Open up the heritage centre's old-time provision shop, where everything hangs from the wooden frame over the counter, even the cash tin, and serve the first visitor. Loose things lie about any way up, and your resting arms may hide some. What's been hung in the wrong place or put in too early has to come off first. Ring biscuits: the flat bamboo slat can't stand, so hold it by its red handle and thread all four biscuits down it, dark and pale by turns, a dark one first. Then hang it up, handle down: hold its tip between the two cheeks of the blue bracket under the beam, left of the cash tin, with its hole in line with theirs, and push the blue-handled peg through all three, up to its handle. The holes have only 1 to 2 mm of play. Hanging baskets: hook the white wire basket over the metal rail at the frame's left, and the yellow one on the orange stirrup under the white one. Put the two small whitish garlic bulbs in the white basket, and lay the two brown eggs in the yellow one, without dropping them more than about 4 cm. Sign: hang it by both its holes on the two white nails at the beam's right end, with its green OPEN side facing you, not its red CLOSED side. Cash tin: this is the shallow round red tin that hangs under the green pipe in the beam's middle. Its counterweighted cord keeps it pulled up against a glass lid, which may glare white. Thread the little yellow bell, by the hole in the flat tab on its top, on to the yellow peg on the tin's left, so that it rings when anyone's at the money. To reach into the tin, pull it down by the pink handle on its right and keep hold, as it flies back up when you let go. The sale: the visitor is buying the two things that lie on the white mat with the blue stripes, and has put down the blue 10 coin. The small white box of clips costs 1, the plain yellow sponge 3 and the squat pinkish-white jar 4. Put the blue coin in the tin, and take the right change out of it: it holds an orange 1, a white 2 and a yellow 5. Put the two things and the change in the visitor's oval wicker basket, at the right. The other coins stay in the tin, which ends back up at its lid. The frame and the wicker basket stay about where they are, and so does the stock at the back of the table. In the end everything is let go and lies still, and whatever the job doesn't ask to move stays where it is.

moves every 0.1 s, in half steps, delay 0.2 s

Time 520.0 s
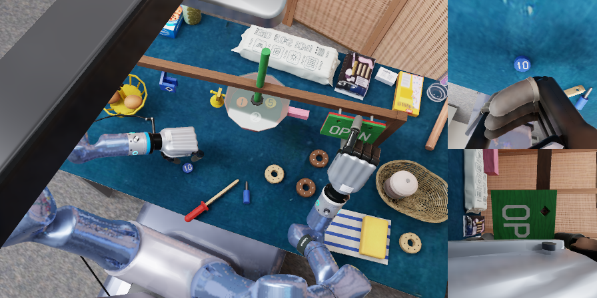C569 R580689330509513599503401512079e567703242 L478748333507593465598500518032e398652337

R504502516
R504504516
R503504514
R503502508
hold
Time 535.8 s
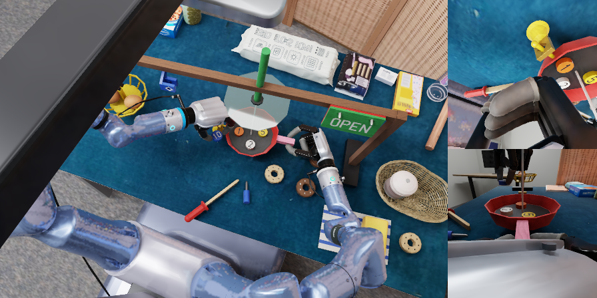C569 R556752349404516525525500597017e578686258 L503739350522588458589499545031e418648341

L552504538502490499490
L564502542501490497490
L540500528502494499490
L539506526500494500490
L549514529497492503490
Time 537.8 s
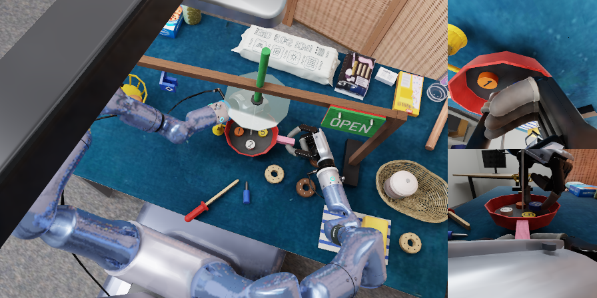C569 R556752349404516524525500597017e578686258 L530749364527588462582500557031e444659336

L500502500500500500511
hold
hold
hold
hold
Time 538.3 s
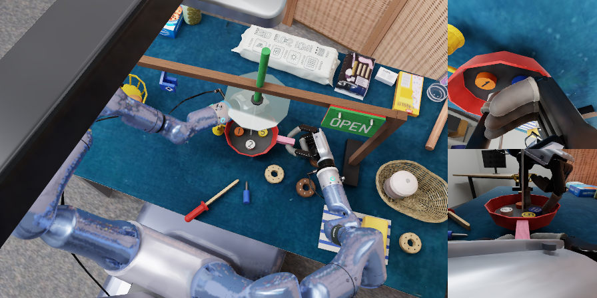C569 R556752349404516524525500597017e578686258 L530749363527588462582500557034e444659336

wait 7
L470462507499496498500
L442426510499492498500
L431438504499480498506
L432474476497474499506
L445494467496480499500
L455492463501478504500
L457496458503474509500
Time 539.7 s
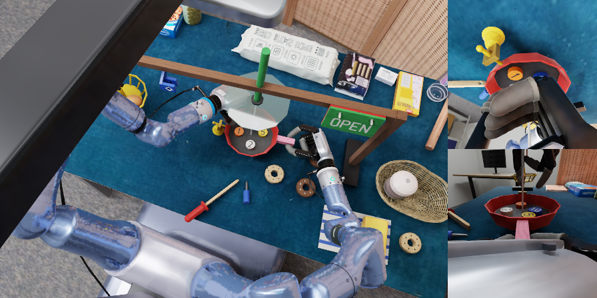C569 R556752349404516524525500597017e578686258 L517739363533588465573499568036e438649339

L473496450503480508500
L502496471505478509500
L523500492509470512500
L537500503507476508500
L532502512503484503500
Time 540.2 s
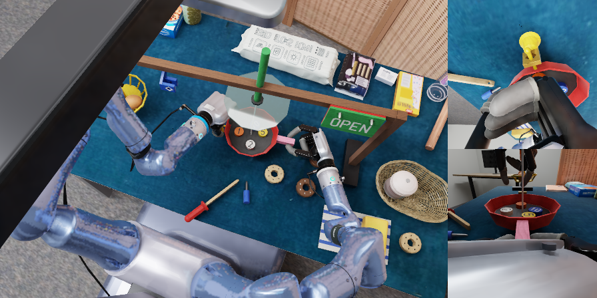C569 R556752349404516524525500597017e578686258 L508740356532591474558503582036e446650336

L520502514501488502500
L516504509499492503500
L515504507499494503500
L513506506499492503500
L512506504501492502500
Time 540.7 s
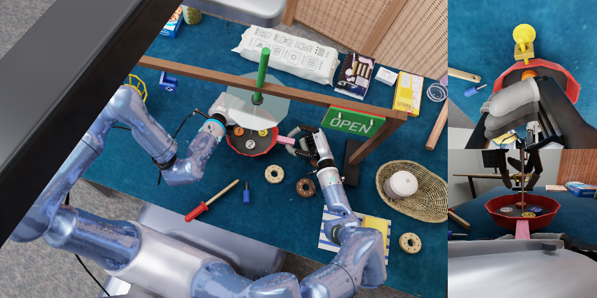C569 R556752349404516524525500597017e578686258 L514741357531593480545504589036e457653330

L512504504501494502500
L510502505
L506500504
L502500499
hold
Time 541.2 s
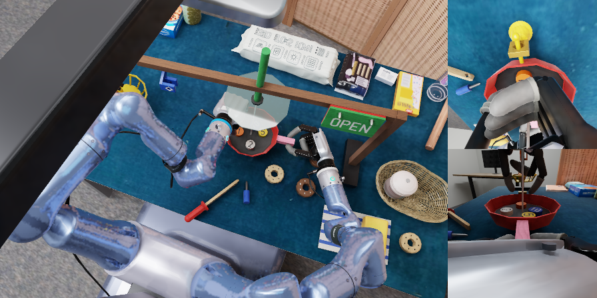C569 R556752349404516524525500597017e578686258 L517743358530594482540505592036e460655328

hold
L504510499
L506522498
L506526500
L503522503
L501516504
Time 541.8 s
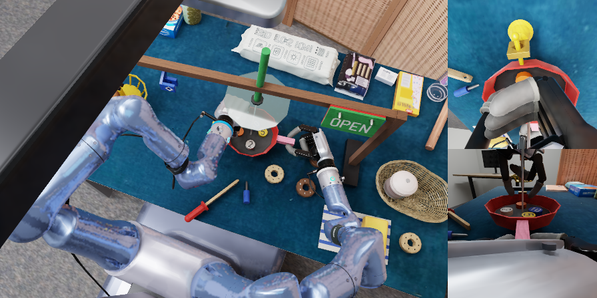C569 R556752349404516524525500597017e578686258 L517745358530594481540505591037e460657327

L501508502
L501508502
L503512501
L503514501
L503512503
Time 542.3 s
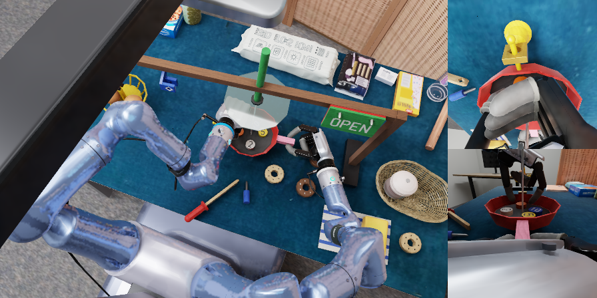C569 R556752349404516524525500597017e578686258 L518749358530594482540505591037e461660326

L501508504
L499504503
hold
L500500500500498500460
L500500500500498500460
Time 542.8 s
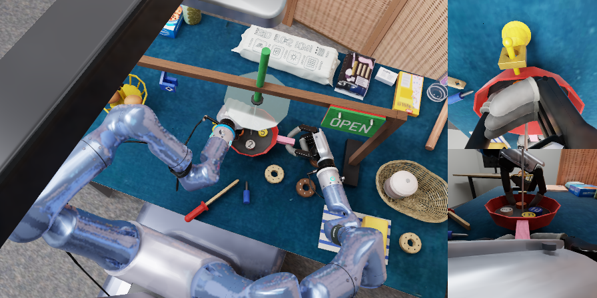C569 R556752349404516524525500597017e578686258 L519751358530594482540505591037e462662325

L500500500500500500479
L500500500500500500479
L500500500500500500479
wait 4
Le482520509
Le463544516
Le456556514
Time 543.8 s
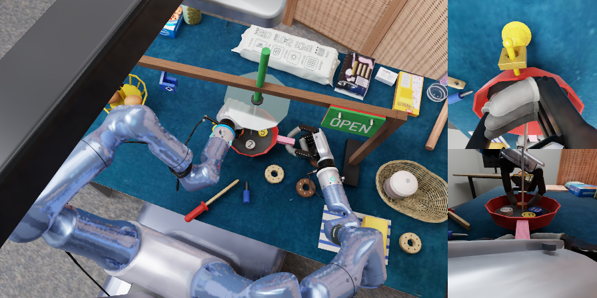C569 R556752349404516524525500597017e578686258 L519752358530594482539505592027e462662325

Le458558507
Le462556501
hold
hold
hold
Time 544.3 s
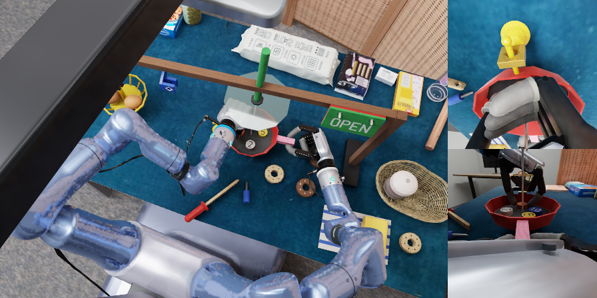C569 R556752349404516524525500597017e578686258 L519752358529594482540505591027e452675327

hold
L494476500
L490450502
L481440494502508499490
L472446476502516499490
L461466457500526500490
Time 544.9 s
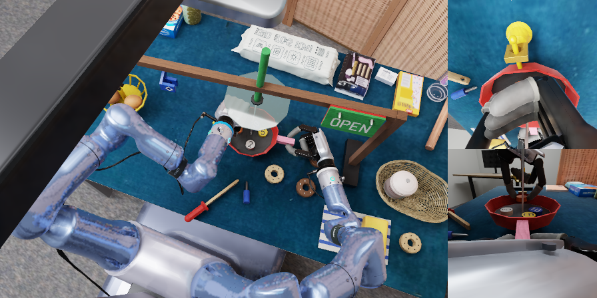C569 R556752349404516524525500597017e578686258 L517746358530594482540505591027e449673330

L457478447502532499490
L465492455500524500490
L466504455498524501490
L460510449498530501490e453482517
L465514457496524501490e464484511
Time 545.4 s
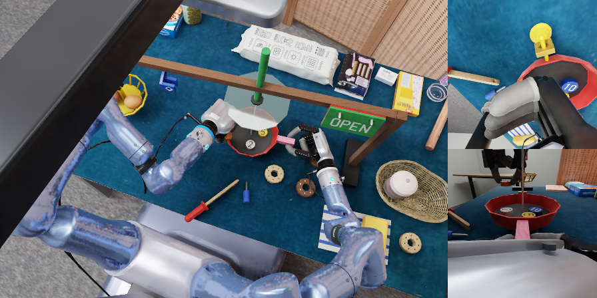C569 R556752349404516524525500597017e578686258 L509739349526594477558504581027e438668336

L469526460497524503490
L466536459498528501490
L462542459497524503490
L464550464499524504490
L473554467501526502490
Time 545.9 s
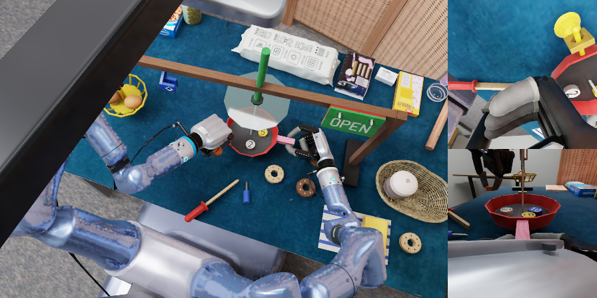C569 R556752349404516524525500597017e578686258 L502743339521593471574504567027e428667339

L469558473501522504490
L480534486501512504490
L494530494
L506532498
L502534495
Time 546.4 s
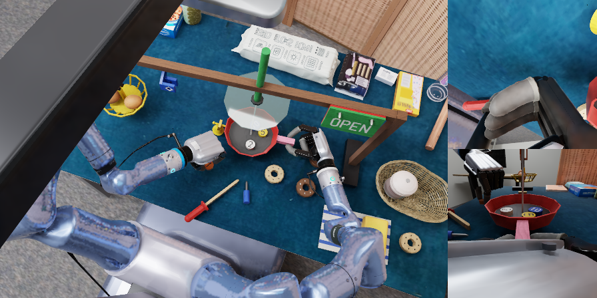C569 R556752349404516524525500597017e578686258 L496754331514594468585505552027e421671338

L502520499
L503518501
L504518499
L502518499
L502514499
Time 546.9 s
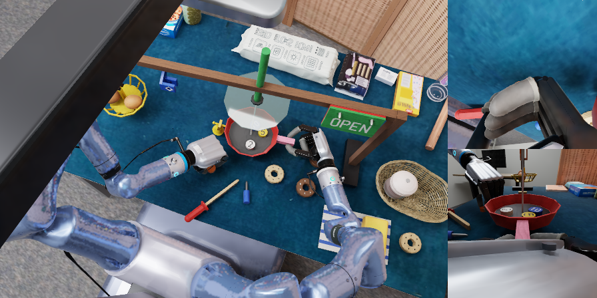C569 R556752349404516524525500597017e578686258 L497760331514594468585505552027e423675336

L502514499
L502514499
L502514499
L500508500500502500526
L500504500500502500526
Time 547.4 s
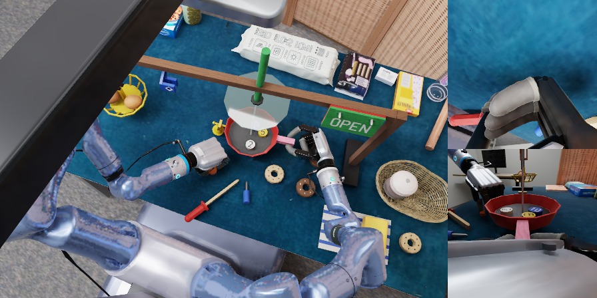C569 R556752349404516524525500597017e578686258 L498764330514594468585505552027e424678335

L499502503500500500516
L499500503500500500505
hold
hold
hold
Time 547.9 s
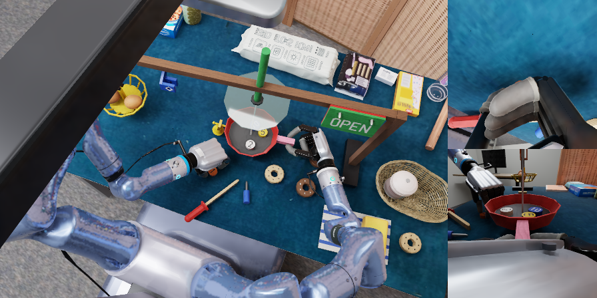C569 R556752349404516524525500597017e578686258 L498765330514594467586505551039e424678335

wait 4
L498456494501502502500
L495410487503504501500
L516404479511516496500
L526428473516528496500
L534448483521530499496
L538456493524528502500
L544466499524530502500
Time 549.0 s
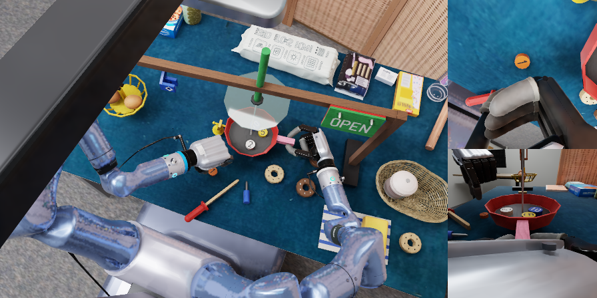C569 R556752349404516524525500597017e578686258 L500747327510596475592501539040e425667339

L550472507523530500500
L552482526523528500500
L554490538526528501500
L551500552526526501500
L544508550522522501500
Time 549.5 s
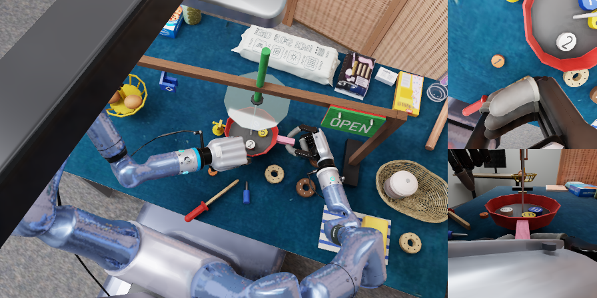C569 R556752349404516524525500597017e578686258 L512740329505600494599495513040e432658340

L532510548520516501500
L527510539515512501500
L523512528511510500500
L517510524509508501500
L515508518509506501500
